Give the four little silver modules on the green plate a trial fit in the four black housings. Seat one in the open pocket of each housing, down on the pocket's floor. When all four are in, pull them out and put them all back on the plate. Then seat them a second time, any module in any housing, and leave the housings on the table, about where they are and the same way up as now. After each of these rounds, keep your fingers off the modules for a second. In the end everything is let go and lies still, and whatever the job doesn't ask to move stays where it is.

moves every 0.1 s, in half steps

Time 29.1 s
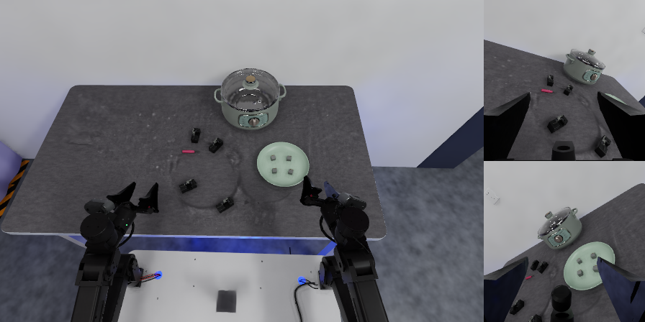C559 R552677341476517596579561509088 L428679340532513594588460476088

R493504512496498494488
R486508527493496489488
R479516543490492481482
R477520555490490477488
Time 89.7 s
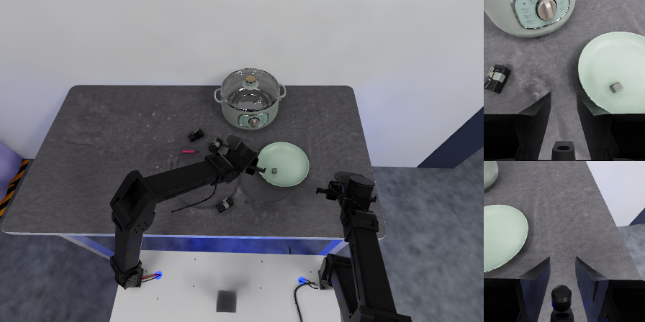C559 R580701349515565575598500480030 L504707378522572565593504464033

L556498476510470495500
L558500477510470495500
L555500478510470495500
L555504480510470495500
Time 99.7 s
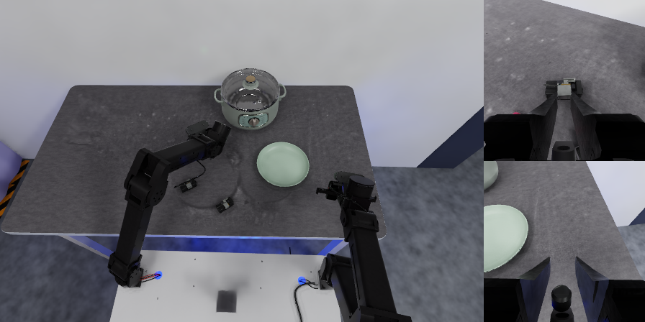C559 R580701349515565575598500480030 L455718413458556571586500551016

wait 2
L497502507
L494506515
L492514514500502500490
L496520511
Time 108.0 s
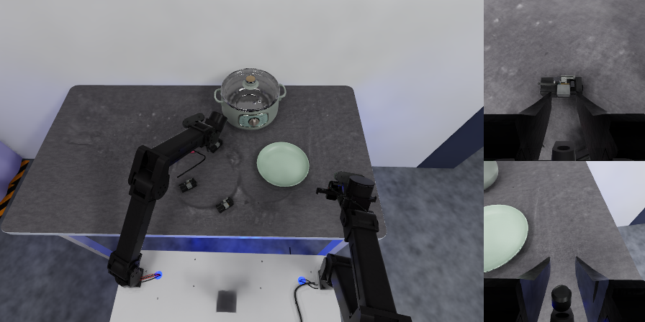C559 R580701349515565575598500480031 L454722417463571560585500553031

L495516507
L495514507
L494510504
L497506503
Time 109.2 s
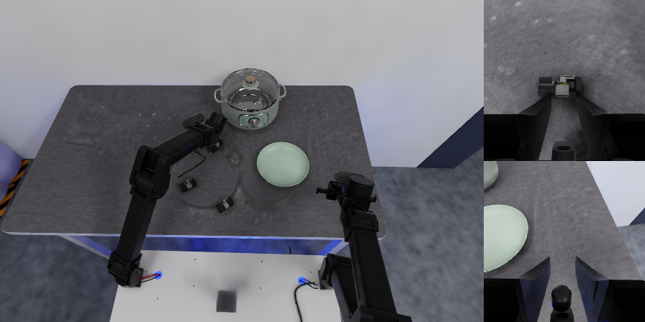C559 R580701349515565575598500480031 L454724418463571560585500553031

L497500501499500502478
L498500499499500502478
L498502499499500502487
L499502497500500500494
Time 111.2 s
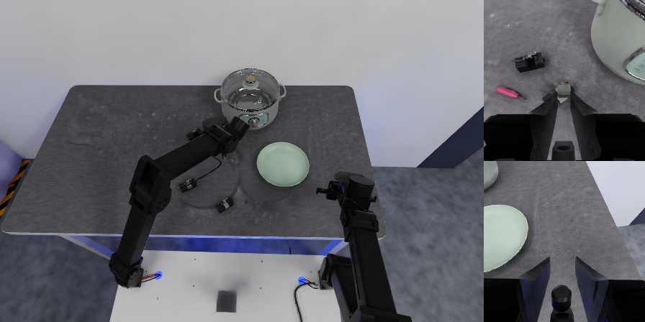C559 R580701349515565575598500480031 L478709403478571567595502530016

L575490466501520496490
L573490466503520497490
L573492466503520497490
L575494464503520497490
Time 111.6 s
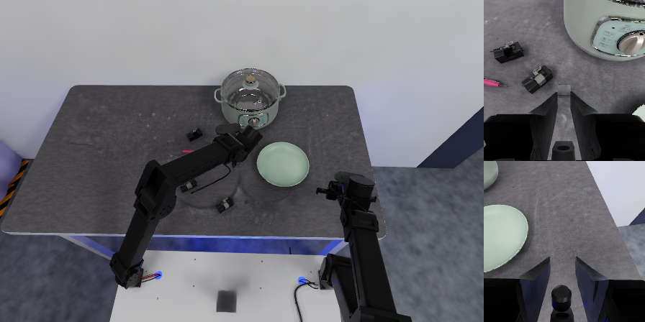C559 R580701349515565575598500480031 L491709396486571569598502519016

L575496466501520496490
L575500466501520496490
L573504466501518496490
L574506464501520496490
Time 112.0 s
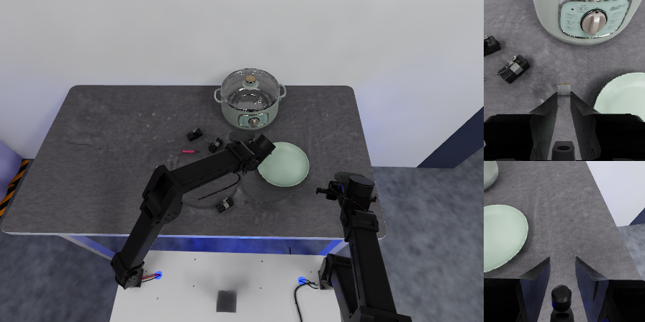C559 R580701349515565575598500480031 L503710389494571570600502507016

L574508464501520496490
L575508466501520496490
L575510466503520497490
L573512466501520496490
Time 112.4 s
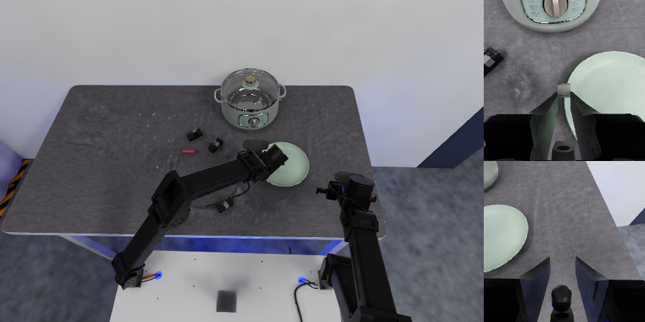C559 R580701349515565575598500480031 L515713382502571570600501496016

L571518465501520496490
L565518469501518496490
L546510479501514496490
L538510484501512496490
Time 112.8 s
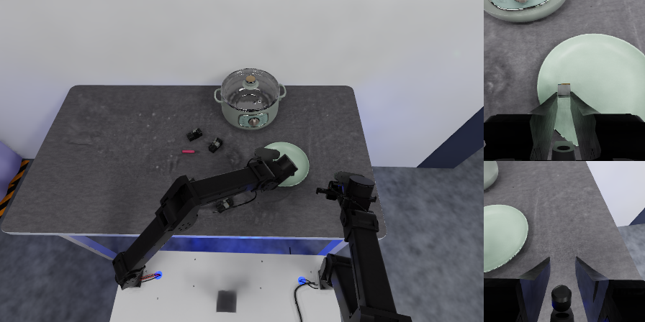C559 R580701349515565575598500480031 L524717377509571569599501486016

L537510488501510496490
L533512487501508498490
L526512488501508498490
L523510490501508496490
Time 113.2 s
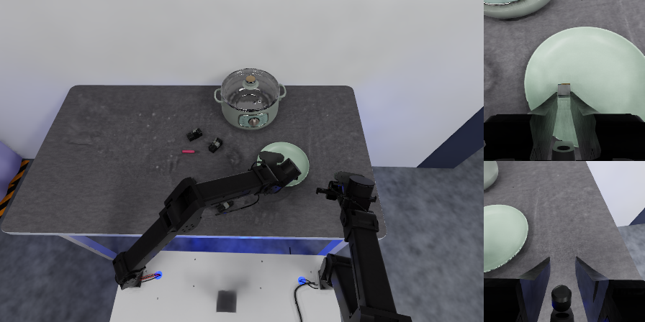C559 R580701349515565575598500480031 L528720375511571569598502483016

L519508494501508496490
L517510496501506496490
L516508497501506496490
L514508497501506496490
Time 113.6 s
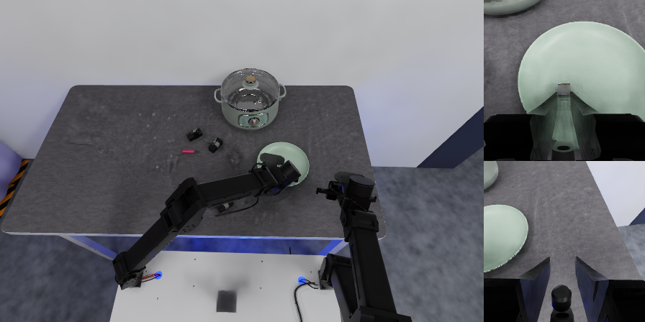C559 R580701349515565575598500480031 L529723375513571569598502480016

L512508496
L511508498
L511506498
L511502498
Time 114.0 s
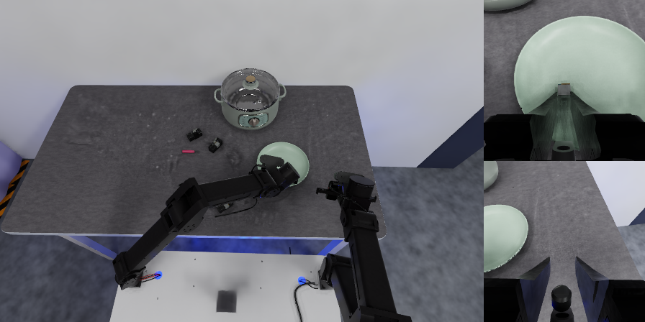C559 R580701349515565575598500480031 L529725375513571569598501480016

L511498498
L511496498
L511496498
L511496498
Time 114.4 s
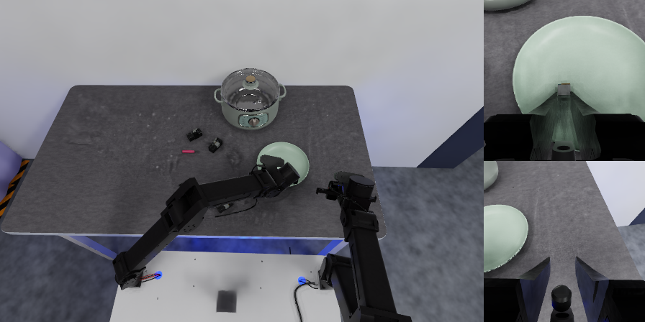C559 R580701349515565575598500480031 L530725375514571569598501479016

L510496497
L504498500
L502498501
hold
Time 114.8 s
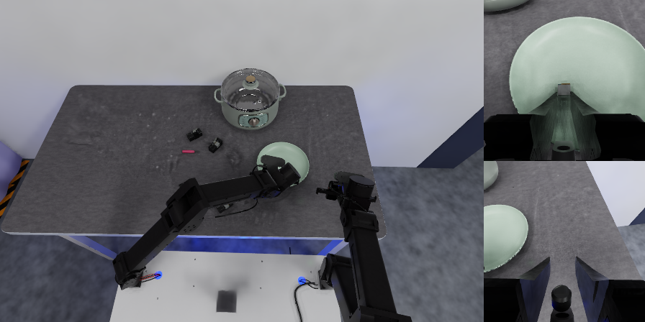C559 R580701349515565575598500480031 L530725374515571569598500478016

hold
L500498500500500500517
L500498500500500500517
L500490496500500500513
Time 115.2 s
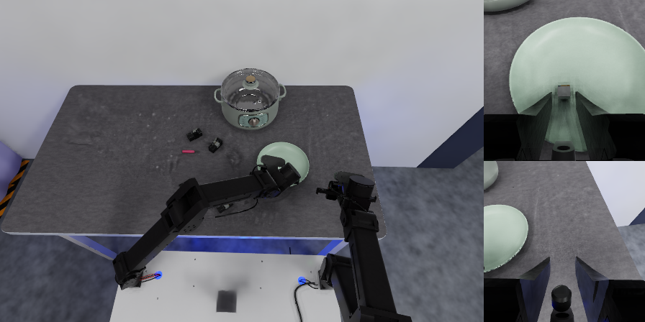C559 R580701349515565575598500480031 L530725374515571569598500478031

L497482490
L483470483500498500500
L469464480
L450464479503496499500
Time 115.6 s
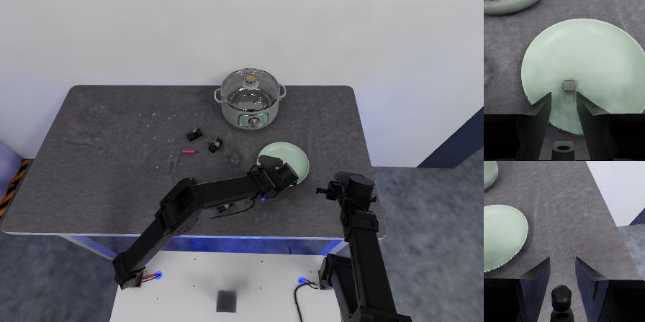C559 R580701349515565575598500480031 L528721372515571568597501478031

L439464479503494499500
R484500498498496499500 L436464482505494498500
R469502497498492499500 L435464486505494498500
R447504493496488499500 L433468485505494498500
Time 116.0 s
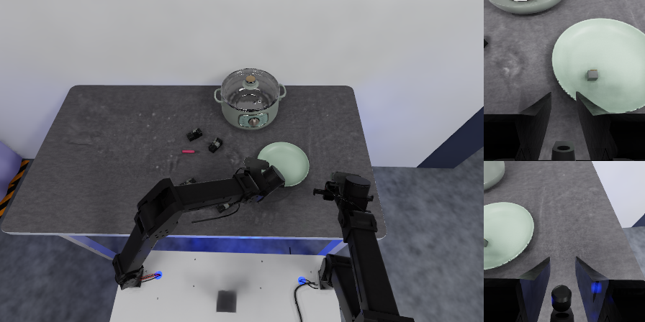C559 R576701349512565575599500485031 L514716366513571569598501480031

R435506491496488499500 L433468485503494497500
R428510488494486500500 L433468485503494497500
R430512487494486500500 L433468485505494498500
R430512487496486500500 L433470485505494498500
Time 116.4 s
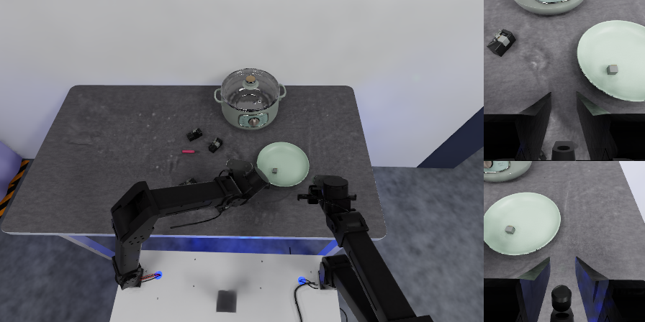C559 R561702347503567574600498497031 L501711363512570571598501483031

R431512489496488500500 L431472485504494500500
R431514489494488498500 L430472487503494499500
R431512489496488499500 L430472487503494499500
R431506491498488499500 L430474487
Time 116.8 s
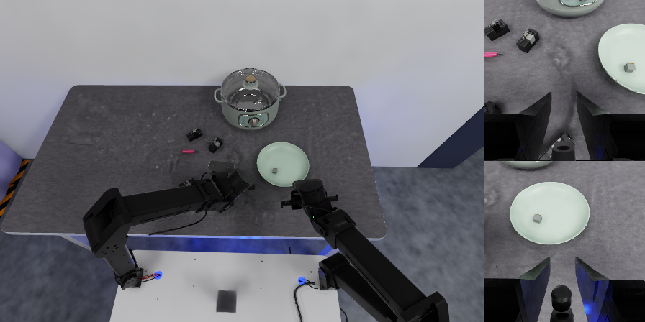C559 R547706345496570571600497509031 L488706360510569572599500486031

R432506494497488501500 L430474482504496500500
R430506497497488501500 L430476482
R429506497499486502500 L432474483
R427506496500486500500 L431476485503496499500
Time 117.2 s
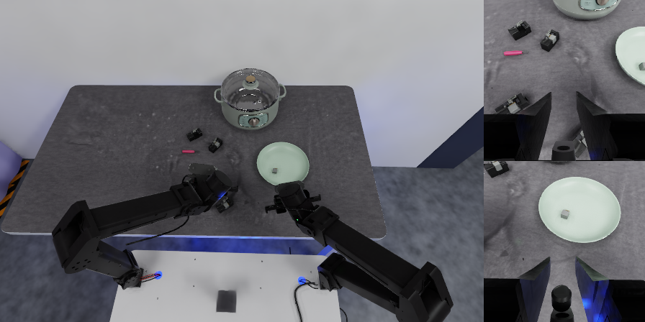C559 R533708343488572568598497520031 L475702356509567573599500488031

R427506496500486500500 L430478482
R427508496497486501500 L429480479500496500500
R429508497497486501500 L431478480
R427510496497486501500 L431480480502498501500
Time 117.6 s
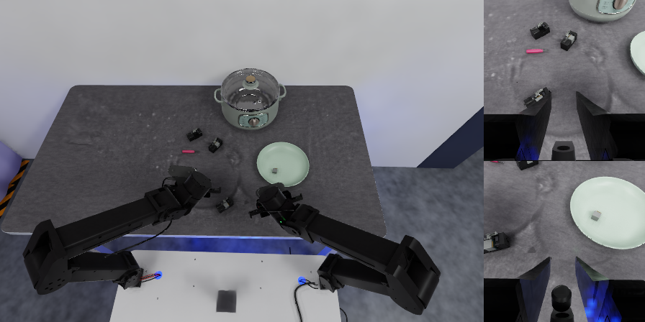C559 R519710341481574564595497531031 L462698353508567574600499490031

R427512496499486502500 L431480480502498501500
R425514495497484501500 L431480480502498501500
R425512495497484501500 L431480480502498501500
R424516493497484501500 L429482479499498502500
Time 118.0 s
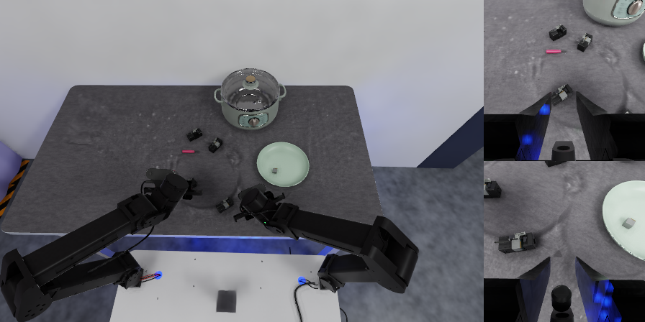C559 R505713340474575560591498542031 L449694350506565576600499493031

R424518493497484501500 L431482480499498502500
R426522493496484500500 L431482478500498500500
R425522495496482500500 L431482478
R437528498496484500500 L431482478502498501500
